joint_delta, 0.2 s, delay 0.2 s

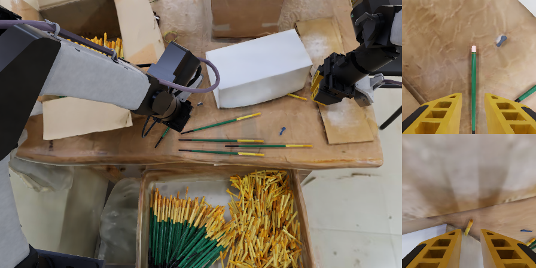R joints 9 147 106 -47 -23 102, 461 -169 33, -2 41 -91, -100 4 4, 18. L joints -27 122 59 -9 -11 -2, 371 154 39, 36 3 -93, -37 -91 -17, 22. Camera 58 5 651, 39 12 -91, 14 -99 -7

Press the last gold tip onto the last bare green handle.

R501497500505501501499 L500500500500500500501
